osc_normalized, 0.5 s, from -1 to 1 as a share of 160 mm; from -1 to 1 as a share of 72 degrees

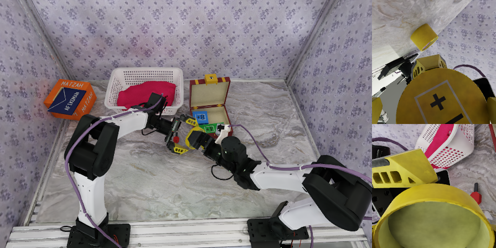R 295 -34 152, 73 63 -28, 13 -53 -84, 84. L 308 -15 141, -27 -91 -31, 65 -41 64, 93. Camera -122 35 848, 57 -4 -82, -4 -100 2

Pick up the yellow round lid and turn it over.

[0.003, -0.005, 0.001, 0.000, 0.000, 0.000, -0.58, 0.007, 0.007, -0.001, 0.000, 0.004, 0.001, -1.00]
